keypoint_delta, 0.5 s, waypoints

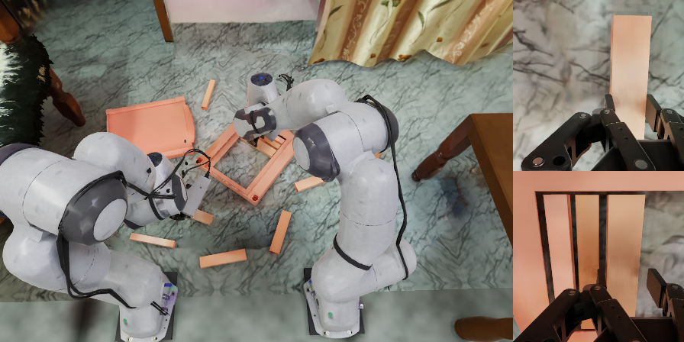R 25 1070 687, 0 100 -1, -59 0 -81, 45. L -225 1090 392, 16 99 -6, -36 0 -93, 35. Camera 1114, 1 89 46, 100 -2 0

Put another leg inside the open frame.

R501508500496500497501500504 L500496499512499534487500468
